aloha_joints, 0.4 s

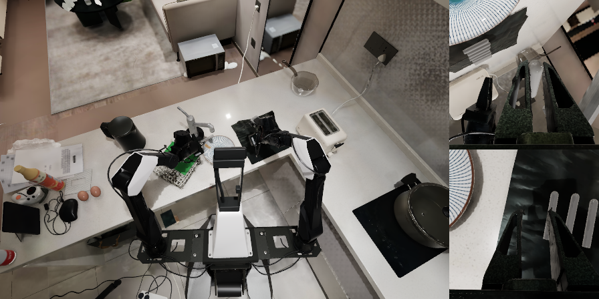R joints 25 104 -79 4 0 -11, 463 -134 109, 53 35 -77, 52 -85 -3, 19. L joints -30 92 -53 -24 2 -129, 419 121 144, 67 -46 -58, 74 45 50, 10. Camera -96 26 1042, 46 -1 -89, -2 -100 0
[-0.525, 1.604, -0.918, -0.414, 0.027, -2.252, 0.10, 0.432, 1.808, -1.374, 0.073, -0.006, -0.192, 0.19]

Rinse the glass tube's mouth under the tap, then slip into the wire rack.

[-0.523, 1.604, -0.919, -0.414, 0.029, -2.450, 0.00, 0.410, 1.857, -1.430, 0.138, -0.095, -0.119, 0.22]
